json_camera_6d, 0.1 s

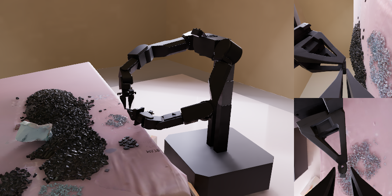R -117 56 1865, 6 100 0, -93 5 -35, 26. L -105 76 1847, -70 -35 62, -11 92 39, 6. Camera 791, 0 -94 -34
{"right": {"position": [-0.117, 0.056, 1.865], "rotation": [0.351, -0.023, -0.936, -0.935, 0.053, -0.352], "gripper": 0.026}, "left": {"position": [-0.105, 0.076, 1.847], "rotation": [0.701, -0.203, 0.683, -0.112, 0.915, 0.387], "gripper": 0.006}}

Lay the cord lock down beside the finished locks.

{"right": {"position": [-0.116, 0.057, 1.866], "rotation": [0.348, -0.024, -0.937, -0.936, 0.051, -0.349], "gripper": 0.025}, "left": {"position": [-0.105, 0.074, 1.851], "rotation": [0.706, -0.201, 0.679, -0.114, 0.914, 0.390], "gripper": 0.000}}
